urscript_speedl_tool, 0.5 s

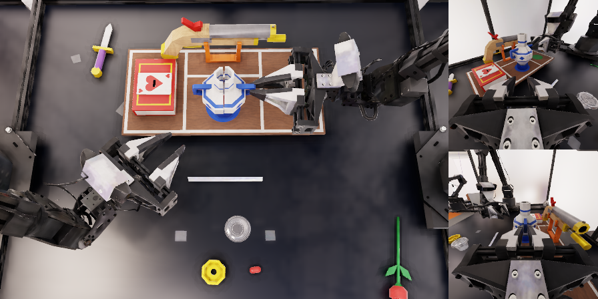R 53 584 279, -100 -3 0, 0 1 100, 8. L -96 611 184, 66 21 72, 74 0 -67, 30. Camera 693, -1 96 27, 100 1 0

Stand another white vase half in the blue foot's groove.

speedl(in_tool([0.001, 0.000, 0.000, 0.00, 0.00, 0.00]), a=5) # right
rq_move(129) # right
speedl(in_tool([0.013, 0.067, -0.022, 0.23, -0.26, -0.04]), a=5) # left
rq_move(0) # left
